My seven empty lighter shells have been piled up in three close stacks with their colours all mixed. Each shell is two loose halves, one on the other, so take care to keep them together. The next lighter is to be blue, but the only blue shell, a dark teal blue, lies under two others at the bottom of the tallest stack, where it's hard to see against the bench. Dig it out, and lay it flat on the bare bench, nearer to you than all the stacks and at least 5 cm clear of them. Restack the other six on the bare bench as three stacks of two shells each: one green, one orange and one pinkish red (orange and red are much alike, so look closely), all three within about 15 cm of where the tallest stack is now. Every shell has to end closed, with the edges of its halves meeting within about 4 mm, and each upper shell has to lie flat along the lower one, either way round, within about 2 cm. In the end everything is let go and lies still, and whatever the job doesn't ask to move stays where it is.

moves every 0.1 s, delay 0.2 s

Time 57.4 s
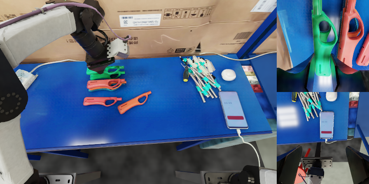C564 R590564307501587550600499501087 L465629338530595502508500400028

L503491511511497501500
L501499510508497502500
L500502506505497503500
L500504504503497503500
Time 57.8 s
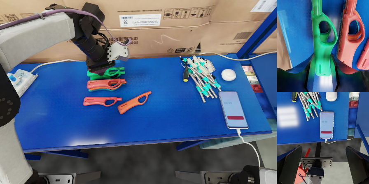C564 R590564307501587550600499501087 L465630338530595508509506401028

L500504503502497503500
L500506502501498503500
L499509501500498504500
L499509500500498504500
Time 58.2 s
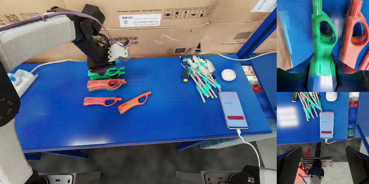C564 R590564307501587550600499501087 L466630339530595510510507401028

L497510501500499503500
L495508502500500501500
L495507503
L497506502
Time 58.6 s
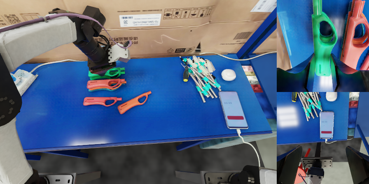C564 R590564307501587550600499501087 L466632339530595510510507401028

L498505501
L499504501
L499504500
L499503500
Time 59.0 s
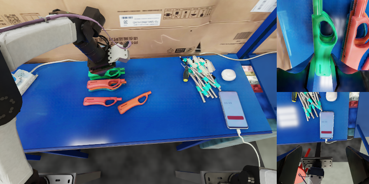C564 R590564307501587550600499501087 L465633339530595510510507401028

L499503500
L499503500
L499503500
L499503500
L499503500
L499503500
L499502501
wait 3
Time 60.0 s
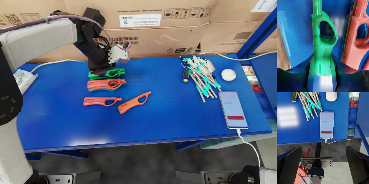C564 R590564307501587550600499501087 L465634339530595509510506401028

hold
L499501501
L499503501
L499504501
L499505500
L499504500500500501523
L499502500500500501523
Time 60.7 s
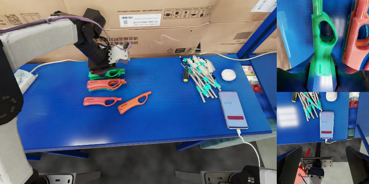C564 R590564307501587550600499501087 L465635340530595509510507401028

L499501500500500501516
hold
hold
hold
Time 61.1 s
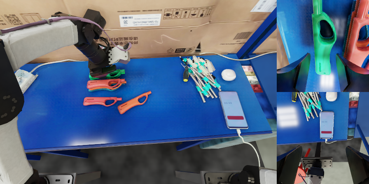C564 R590564307501587550600499501087 L465635339530595509510507401050

L498483499502499500500
L498464499504499500500
L499454500504499499500
L499444501505500499500
L505440496505499498500
L508443487503499498500
L506460470498499499500
L504474461495499500500
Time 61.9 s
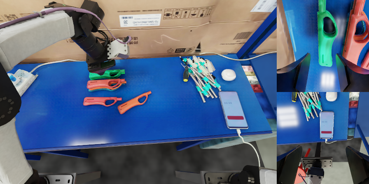C564 R590564307501587550600499501087 L465625340530595511510509401050

L502482464495499500500
L503487468496498499500
L506487475499498498500
L507490478500498497500
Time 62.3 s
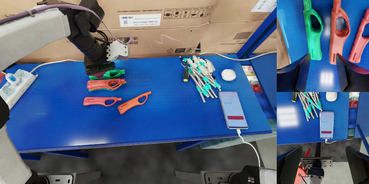C564 R590564307501587550600499501087 L466623332529595506509504400050

L508490485502499497500
L505493494503498497500
L504494499502498497500
L503494501502499497500
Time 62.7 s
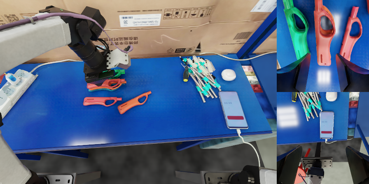C564 R590564307501587550600499501087 L466626326528596503508500400050

L502494501502499498500
L502497500501499498500
L501500499
L500502499499499499500
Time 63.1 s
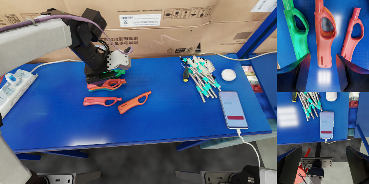C564 R590564307501587550600499501087 L466627326528596504508501400050

hold
hold
hold
hold
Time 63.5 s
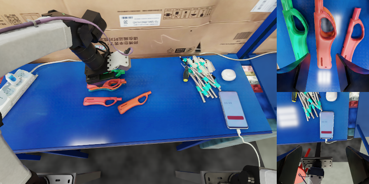C564 R590564307501587550600499501087 L466628326528596503508501400050

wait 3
L501499499
L501499499
hold
L501498499
L501499499
hold
hold
L501503498499498499500
L501506498499497499500
L501507498499496499500
L500509498499497499500
L501510499
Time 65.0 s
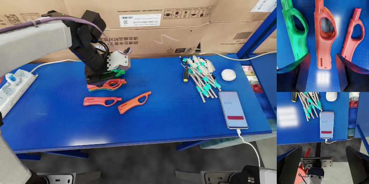C564 R590564307501587550600499501087 L466629326529596503510500401050

L501510500
L501509500500501500500
L501509501501502500500
L501508500
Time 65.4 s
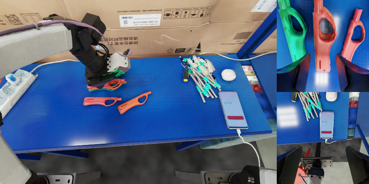C564 R590564307501587550600499501087 L466630326530595503511500401050

L500507500
L501505500
L501504500
L500504500
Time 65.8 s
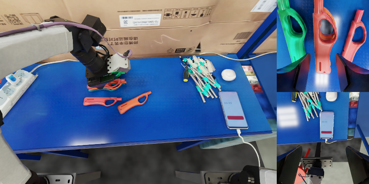C564 R590564307501587550600499501087 L466631326530595504511500401050

L500504499
L500505499
L500505499
L500504499
L500504499
L500504499
L500504500
L500504500
L503504498500503500500
L506504497500504500500
L507504496500505500500
L507504496500504500500
L506504497500504500500
L503504498500503500500
L500504500500502500500
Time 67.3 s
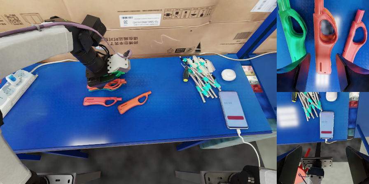C564 R590564307501587550600499501087 L466631326530595504510501401050

L498504500
L499504500
L500504499
L500504499
L500504499
L500504499
L500504499
L500504499
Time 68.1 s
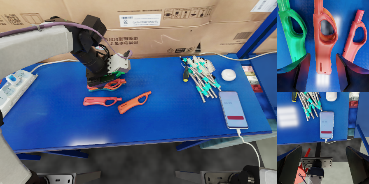C564 R590564307501587550600499501087 L466631326530595504510501400050

L500503500
hold
hold
hold
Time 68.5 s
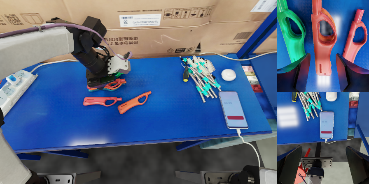C564 R590564307501587550600499501087 L466632326530595503508500400050

hold
L500499500500499500494
L500500500500499500494
L500500500500499500488
L500499500500499500488
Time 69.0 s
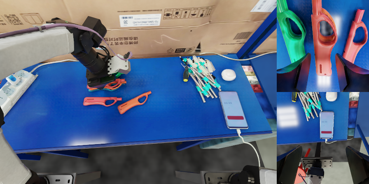C564 R590564307501587550600499501087 L466632326530595503508500400045

L500500500500499500488
L500500500500499500488
L500499499500499500488
L500500499500499500488
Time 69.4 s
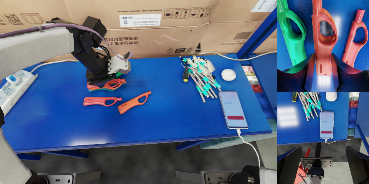C564 R590564307501587550600499501087 L466632326530595503508501400029

L500500499500499500494
L500499499500499500494
L499483499501499500494
L499467498503499499504
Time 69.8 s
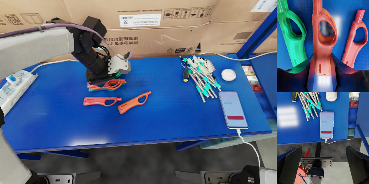C564 R590564307501587550600499501087 L466632326530595503508501400028

L501466490501501500500
L502466481501502500500
L503468477504504499500
L502473473507505498500
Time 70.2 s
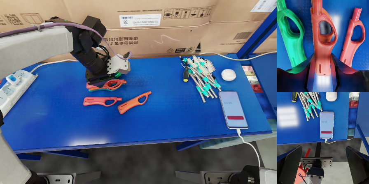C564 R590564307501587550600499501087 L465630324529596502508499400028

L500484465505507498500
L499490469505507498500
L501492480506505498500
L503496488506504498500
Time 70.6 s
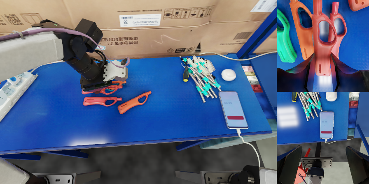C564 R590564307501587550600499501087 L464628313529596501504499400028

L505498494506503497500
L505497498506503498500
L504496501505502498500
L504495503505501498500
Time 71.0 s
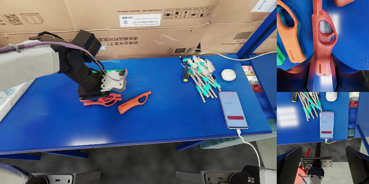C564 R590564307501587550600499501087 L463632308529596500501499400028

L503496503504501499500
L502497502502500499500
L501499502
L500501501501500500500
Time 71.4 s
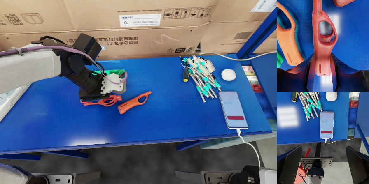C564 R590564307501587550600499501087 L463633309530595501501500400028

L500503500500500500500
hold
hold
hold
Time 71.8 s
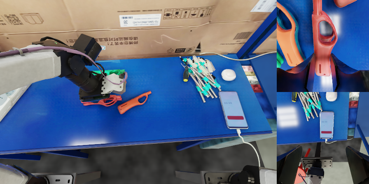C564 R590564307501587550600499501087 L463634309530595501501500400028

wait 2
L500501500
L500503500
L500504500
L500503501
L501502501500500500526
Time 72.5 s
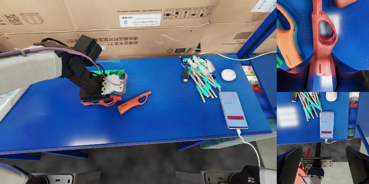C564 R590564307501587550600499501087 L463634309530595501501500400028

L501501501500500500526
L500501501500500500518
hold
hold
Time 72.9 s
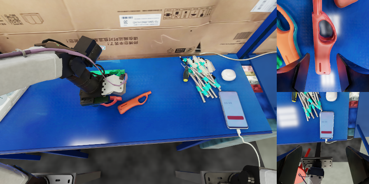C564 R590564307501587550600499501087 L463635309530595501501501400053

hold
L500485501501500500500
L500470501503500499500
L501462503503498499500
L503455507503496498500
L505468517500494500494
L506486523496493501494
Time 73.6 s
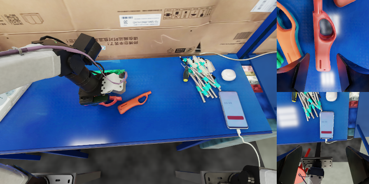C564 R590564307501587550600499501087 L463630310530595502501502400053

L504498529495492503500
L501505527494492505500
L499499523497492505500
L500494521500494503500
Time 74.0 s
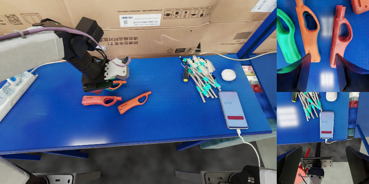C564 R590564307501587550600499501087 L466629320530595502505500400048

L500495517502494502500
L499498514502495502500
L499500512502495502500
L499500510502497502500
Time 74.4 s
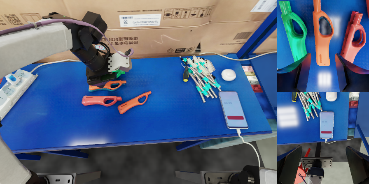C564 R590564307501587550600499501087 L467629325530595503508500400048

L499499508502498502500
L499500505502499501500
L499501503501500501500
L499504501
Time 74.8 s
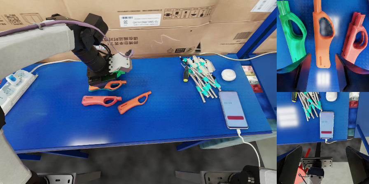C564 R590564307501587550600499501087 L467630326530595502509500400048

L499504500
L499503500
hold
hold
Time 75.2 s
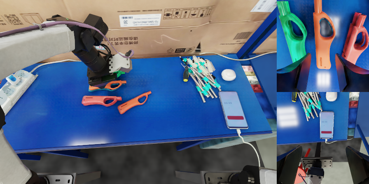C564 R590564307501587550600499501087 L467631326530595503509500400048

hold
L497505501500498502500
L495508501500496503500
L494509501500496504500
L494510500500496504500
L495510501501497503500
L496509501501497503500
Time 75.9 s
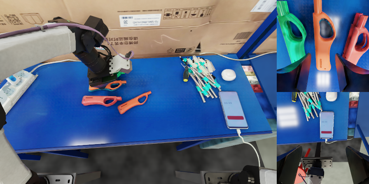C564 R590564307501587550600499501087 L467633326530595503509500400048

L498508501500499501500
L501507502500501500500
L501506501
L500504500
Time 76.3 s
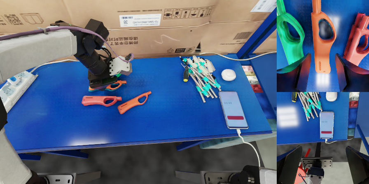C564 R590564307501587550600499501087 L467635326530595503509500400048

L500502500
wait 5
L500500500500500500494
L500499500500500500494
L501498500500500500488
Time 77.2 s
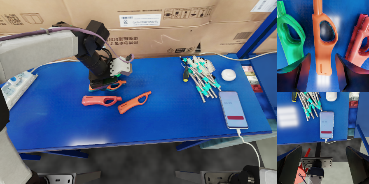C564 R590564307501587550600499501087 L467636326529596503509500400045

L500498500500500500488
L500498500500500500488
L501498500501500500488
L501498500500500500488
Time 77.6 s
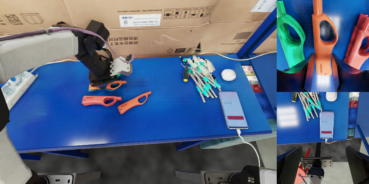C564 R590564307501587550600499501087 L467636326529596503509500400030

L500498500500500500488
L500498500500500500494
L501498500500500500494
L504481498502499499494
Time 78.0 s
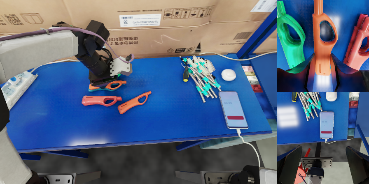C564 R590564307501587550600499501087 L467636326529596503509500400028

L508463495503499498504
L512455492504496499500
L516447491505492500500
L527454486506487499500
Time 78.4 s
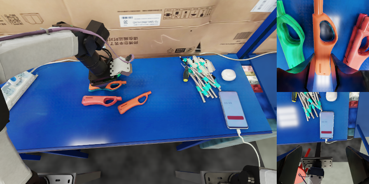C564 R590564307501587550600499501087 L467634325529596502509499400028

L533467481506483499500
L528478481504482500500
L528485480504480499500
L530485483504478499500
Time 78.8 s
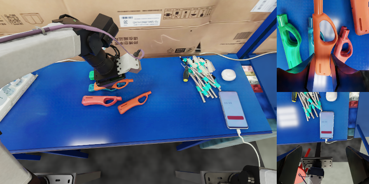C564 R590564307501587550600499501087 L476627320530595506516501401028

L532483483505477498500
L532488485505479498500
L526494487504480499500
L520498491504482500500
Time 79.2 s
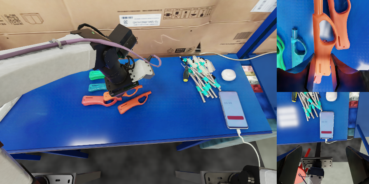C564 R590564307501587550600499501087 L488628311527596508532499405028

L516499495504484501500
L512500498503487501500
L509503499503489501500
L507506500503491501500
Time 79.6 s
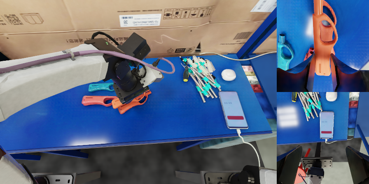C564 R590564307501587550600499501087 L493629307526596511542499409028

L507506500503492501500
L507506500503493501500
L507505501504494501500
L503505504503496500500
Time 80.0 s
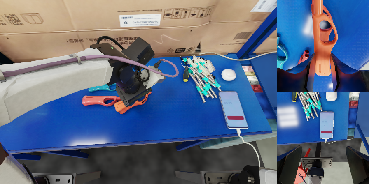C564 R590564307501587550600499501087 L495631306525596512547499412028

L500505506503498499500
L500504507502498499500
L500502506503498499500
L501499506503498499500
